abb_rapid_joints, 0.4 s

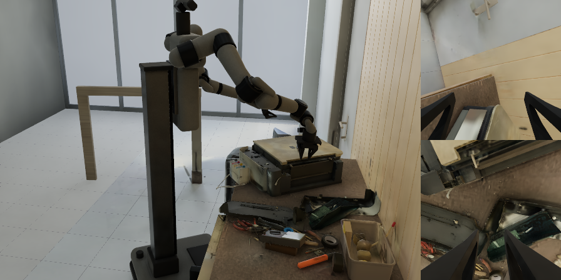R joints -20 52 -34 -93 -17 31 -65, 486 -298 216, -1 15 -99, 96 -28 -5, 32. L joints -14 22 -15 -67 93 2 5, 675 265 262, 91 -6 -42, 35 -45 82, 88. Torso joints 720. Base. Camera -487 -1720 906, 33 88 -34, 94 -35 0
T_ROB_R: MoveAbsJ [-20.4,51.8,-34.0,-93.3,-17.0,30.6,-65.2], vmax, fine, tool0;
T_ROB_R: g_MoveTo 32.1;
T_ROB_L: MoveAbsJ [-14.5,22.4,-14.9,-67.4,93.2,2.2,4.9], vmax, fine, tool0;
T_ROB_L: g_MoveTo 87.8;
Set_torso [720.0];
Set_base [0.0,0.0,0.0];

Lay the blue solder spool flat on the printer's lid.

T_ROB_R: MoveAbsJ [-11.9,76.0,-31.7,-102.6,4.7,25.6,-51.6], vmax, fine, tool0;
T_ROB_R: g_MoveTo 40.0;
T_ROB_L: g_MoveTo 88.2;
